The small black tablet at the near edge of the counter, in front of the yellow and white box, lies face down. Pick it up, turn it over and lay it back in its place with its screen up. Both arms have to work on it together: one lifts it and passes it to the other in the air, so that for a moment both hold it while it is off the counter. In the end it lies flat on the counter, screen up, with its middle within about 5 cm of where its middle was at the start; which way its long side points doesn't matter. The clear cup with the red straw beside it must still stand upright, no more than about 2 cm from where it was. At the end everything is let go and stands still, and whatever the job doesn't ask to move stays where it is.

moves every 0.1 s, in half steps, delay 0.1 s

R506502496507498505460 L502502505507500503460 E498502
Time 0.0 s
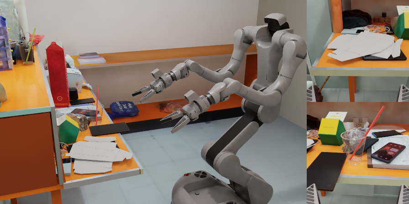C520 R476669736417541462459501591119e625653791 L516672637416542466463501593119e667652686 E500527

R514504493516494509460 L504506510517500507460
R522508494526492515460 L506510522528500512460
R525508493531490519485 L507512529535500515485
R527510492533488520494 L507514535537502515494
R529510493533490520500 L506514537537502515500
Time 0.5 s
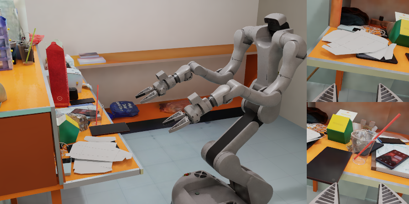C520 R481670732415538463453481586058e628655796 L518674641413542474463479591059e669654690 E500527

R529510493532490522500 L506514537537500515500
R529510488532488522500 L505516539537500515500
R528508490535488521500 L504516543537500515500e519510521
R529506488535488521500 L503520545538500513500e521510517
R529508488533490520500 L508526538536500513500
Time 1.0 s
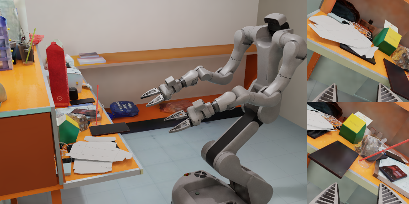C520 R489672727413533464451449571058e631658806 L519677651407535488470446578059e673657697 E500527

R529510488533490520500 L505526541536500513500
R530510486533490520500 L502524548536500513500
R529506488532490522500 L500522552537500515500
R526500485532490522500 L499522554537500515500e526508511
R527500483534490523500 L501526555538500513500e527508503
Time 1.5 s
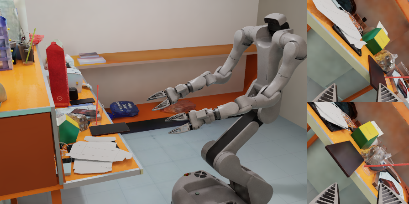C520 R498675721411527463457423547058e631659814 L519682662403525498479420556059e676659703 E500527

R525498482534490523500 L504538547535498510500
R525502482532488522500 L503534551536498513500
R523502481533488520500 L497528559537500515500e514504508
R523502481533490520500 L498528558536500513500e514504497
R509496493518496514500 L503526529519500506500
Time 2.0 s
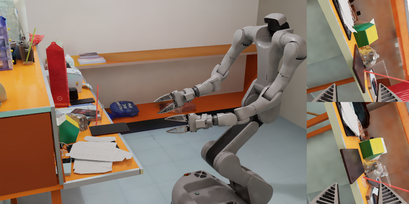C520 R507677714411522460469407518058e628658819 L518687677401512505490404527059e680660706 E500527

R507496494515496511500 L500520526517500505500
R511498489517496511500 L498514532518498508500
R511498489517496511500 L496512531518498508500e505500489
R508496492513496510500 L496510524517498507500e507500479
R501496498508498506500 L505520504506500500500
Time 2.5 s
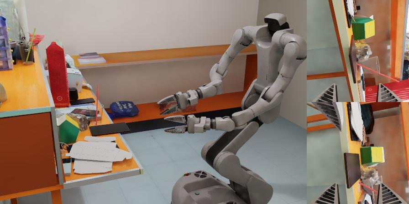C520 R511677711411519458477403503058e625657820 L517691686400504506497401510059e680660706 E500527

R500498500507498505500 L503512503506500502500
R503498497507498505500 L500504511507500503500
R503500497507498505500 L497504512507498503500
R501498498507500505500e504502495 L496500509507498503500e501498483
R501498498507500505500e507504494 L496502509507500503500e501498477
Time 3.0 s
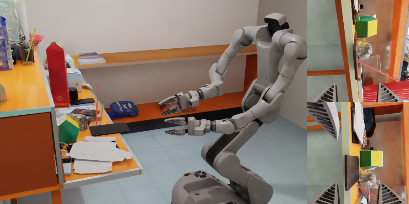C520 R512677710411518457481402497058e624656821 L518693689400502506499400504059e680660704 E500527

R507502494505498504500 L504516500504500500500
R507504494506498502500 L501508503
R506506496
L498496499
R497496503 L498494499
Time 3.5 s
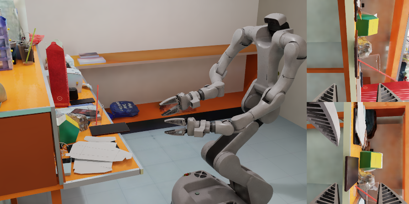C520 R514678709412518457483402493058e624656820 L518695690400501507499400501059e680660701 E500527

R497496503 L498494499
R497496503 L498496499
R497496501 L498496499
R497496501 L498496499
L498496499
L498496499
L498496499
L498496499
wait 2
B504503497
B509505494
B513508491
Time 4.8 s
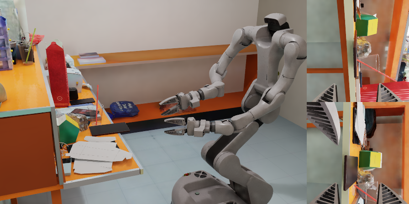C520 R513677709411518457484402493058e624656820 L518695690400501507499400501059e680660701 E500527

B516510489
B518512488
B518512488
B519513488
B519513488
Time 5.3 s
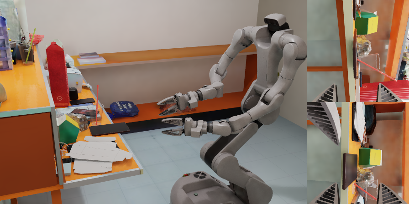C520 R510677708410518460484402493058e623656816 L513694689400501509499400501059e676660696 E500527

B519513488
B519512488
B519512488
B519512488
B518512489
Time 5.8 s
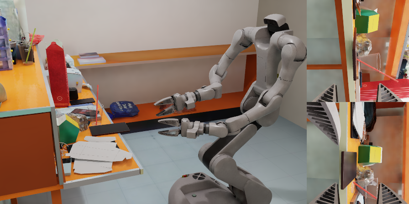C520 R505677707409518463483402494058e622656811 L508694688401501512499400501059e671660689 E500527

B518513488
B518513488
B519513488
B519513488
B519513488
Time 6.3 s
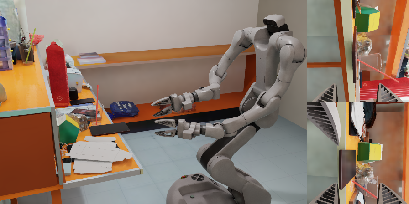C520 R501677705408518466483402494058e621656806 L504694686401501515499400501059e667660683 E500527

B519512488
B519512488
B519512488
B518513488
B518513488
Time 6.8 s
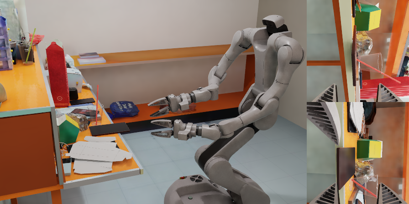C520 R496677704407518468483402495058e620656801 L498694685402501519499400501059e661660677 E500527

B518513489
B518513489
B519513488
B519512488
B519512488
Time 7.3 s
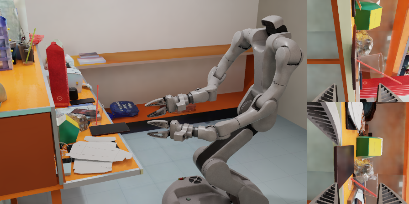C520 R492677703406518471483402495058e618656796 L493694684402501521499400501059e656660671 E500527

B519512488
B518513488
B518513488
B518513488
B518513488
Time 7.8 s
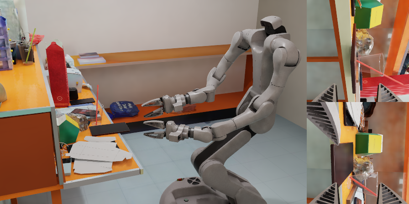C520 R487677702405518474483402496058e616656792 L488694683403501524499400501059e650660665 E500527

B519513488
B519513488
B519513488
B519513488
B518513488
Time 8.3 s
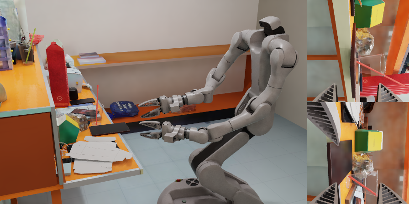C520 R483677702404518477483402496059e614656787 L483694682404501527499400501059e644660659 E500527

B518513488
B514510492
B510507495
B506505498
B504504499
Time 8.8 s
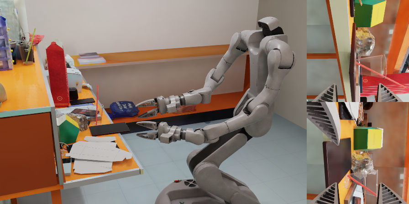C520 R479677701404518479483402497059e613656783 L479694682405501530499400501059e639660654 E500527

hold
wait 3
L478506499502500500495
L458514497502498500495
L448512498500498500481
L445508499498500502484
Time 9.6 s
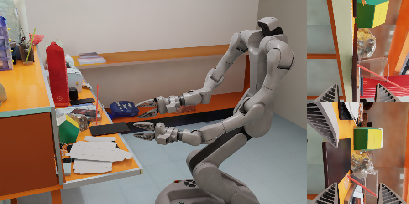C520 R479677700404518479483402497059e612656782 L474696682404500529500400499049e633658652 E500527

L453504501498500502487e429466473
L461500502498500500495
L472500500
L475498502
L483500503
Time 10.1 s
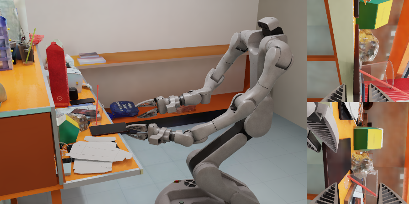C520 R479677701404518479483402497059e612656782 L464697683404500529500400500031e619652648 E500527

L488500502
L494502501500500500469
L498502500500500500469
L500502498498500500489
L500502498498500500490
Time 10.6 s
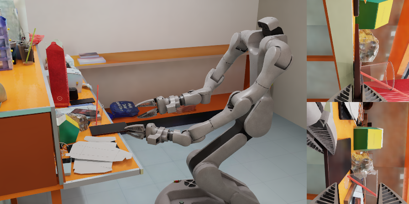C520 R479677701404518479483402497059e612656782 L462696684404499529500400499011e615649648 E500527

L502504500498500500490
L502504500500500500490
L504488501
L506470501
L515452496
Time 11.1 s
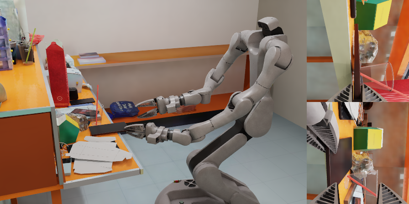C520 R479677701404518479483402497059e612656782 L462694683404500529500400500011e617651648 E500527

L522446491
L530440476e565530498
L536438467e563524488
L540448450
L540452441
